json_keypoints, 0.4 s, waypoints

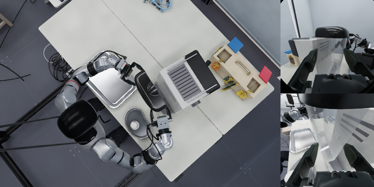R 301 -163 201, 51 83 -23, 86 -51 6, 63. L 326 -2 249, 23 -94 27, -97 -25 -6, 67. Camera 163 -183 1356, 10 11 -99, 74 -67 0
{"right": {"points": [239.9, -262.1, 228.7, 265.3, -141.6, 198.0, 336.2, -183.5, 203.0]}, "left": {"points": [298.6, 110.2, 216.3, 283.8, -13.0, 246.3, 367.9, 8.9, 251.5]}}

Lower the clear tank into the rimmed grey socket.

{"right": {"points": [248.3, -292.3, 230.1, 293.4, -182.8, 201.1, 330.1, -205.5, 204.9]}, "left": {"points": [313.4, 80.7, 213.2, 317.5, -38.0, 242.2, 362.5, -26.4, 245.8]}}
